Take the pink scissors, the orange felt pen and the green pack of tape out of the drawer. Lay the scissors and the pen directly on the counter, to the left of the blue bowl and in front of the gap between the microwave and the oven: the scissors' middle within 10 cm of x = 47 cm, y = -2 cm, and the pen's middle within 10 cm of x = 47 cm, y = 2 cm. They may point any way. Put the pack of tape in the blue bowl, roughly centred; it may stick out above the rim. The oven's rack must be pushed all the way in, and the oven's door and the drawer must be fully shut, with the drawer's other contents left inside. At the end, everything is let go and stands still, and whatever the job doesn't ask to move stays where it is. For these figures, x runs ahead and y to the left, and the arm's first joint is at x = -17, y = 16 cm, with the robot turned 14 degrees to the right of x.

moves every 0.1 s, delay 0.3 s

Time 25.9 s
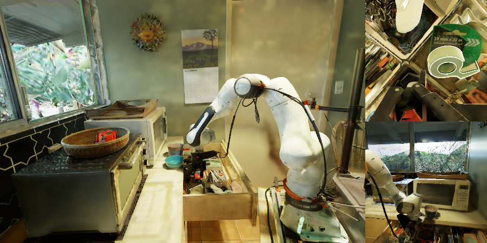C513 R519656497499598479426485435073e581511449

R502498498
R502499498
R502500498
hold
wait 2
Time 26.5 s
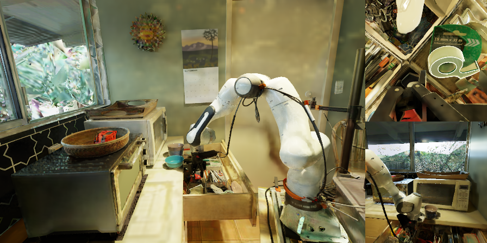C513 R519655497499598479426485435073e581511449

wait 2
R500509499499500500500
R500518497498499500500
R500525496
R499529497498499499500
R498525498
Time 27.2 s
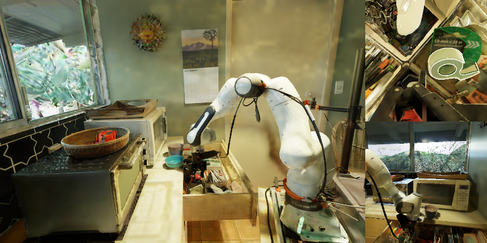C513 R520656496500598478426485435073e581511449

R496522499
R495519500
R494514501
R494514501
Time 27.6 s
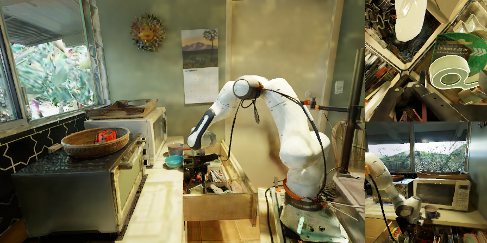C513 R521662494500597477426485434073e580513451

R494514501
R494514501
R494515501
R494516501
